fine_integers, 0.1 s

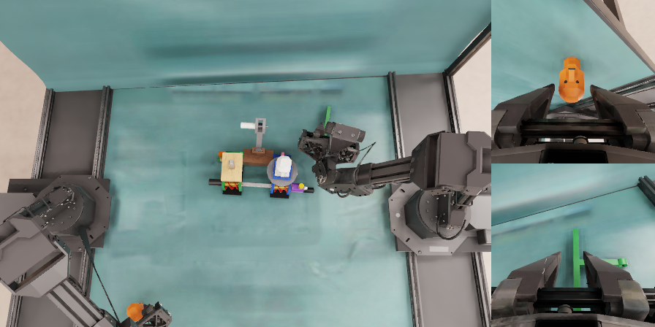R 232 -210 63, 88 -10 -47, -19 -97 -15, 29. L -255 265 56, 36 33 -87, -67 74 0, 48. Camera -159 -6 1039, 28 2 -96, 1 -100 -1
23194,-21041,6260,-26364,3752,-16076,2865,-25529,26454,5604,-9609,24737,2484,4845

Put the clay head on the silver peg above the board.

23195,-21035,6270,-26354,3756,-16080,2762,-25180,26546,5390,-9567,24632,2542,4336
